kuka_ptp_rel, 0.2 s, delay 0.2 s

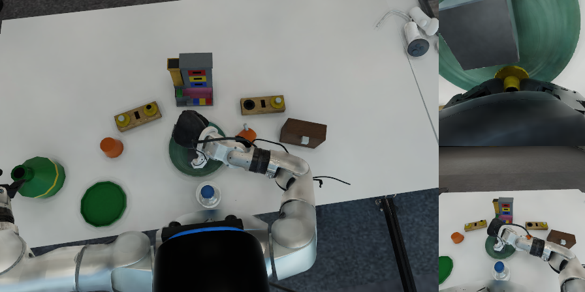R joints -44 -25 68 -3 -70 9 22, 315 33 47, 32 -12 -94, 30 95 -2, 16, tips -22 69 120, -22 100 121, -53 48 55. L joints -40 99 -76 30 -62 29 9, 214 496 116, 44 -23 -87, 45 89 -1, 58, tips 29 47 122, 32 121 119, 58 47 55. Camera 61 -17 725, 29 -3 -96, -10 -100 0

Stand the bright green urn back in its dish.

R: PTP_REL {A1 0.09, A2 -0.01, A3 0.01, A4 -0.03, A5 -0.03, A6 0.01, A7 0.00}
R: GRIP(6.4)
L: GRIP(64.7)
